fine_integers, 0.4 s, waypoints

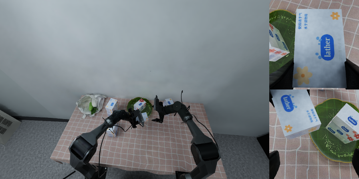R 378 -92 202, 19 58 -79, 98 -2 22, 99. L 340 29 170, 31 -50 -81, -93 -33 -16, 56. Camera -43 29 962, 65 4 -76, 7 -100 1
37762,-9158,20159,-18917,-19827,-8436,9900,34038,2942,17024,22334,-16678,8479,5600

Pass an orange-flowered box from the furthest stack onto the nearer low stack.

41557,-16583,19962,-24015,-14238,-8929,9966,30036,8979,18514,26243,-10881,9585,1557
